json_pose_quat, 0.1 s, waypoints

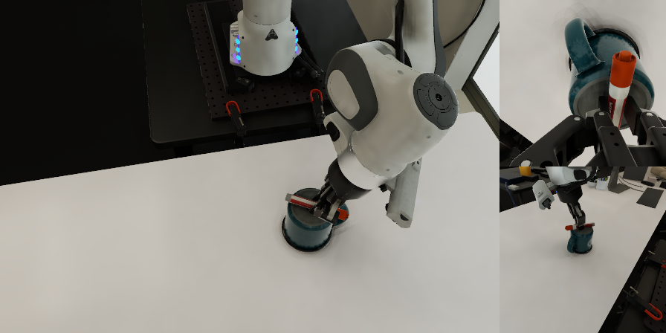R 475 -10 111, -17 -26 -95, 84 -54 0, 23. Camera 836 -219 816, -55 12 -82, 21 98 0
{"arm": {"position": [0.475, -0.010, 0.111], "rotation": [0.076, 0.868, 0.472, -0.137], "gripper": 0.023}}

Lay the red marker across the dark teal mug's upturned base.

{"arm": {"rotation": [0.075, 0.866, 0.475, -0.138], "gripper": 0.033}}
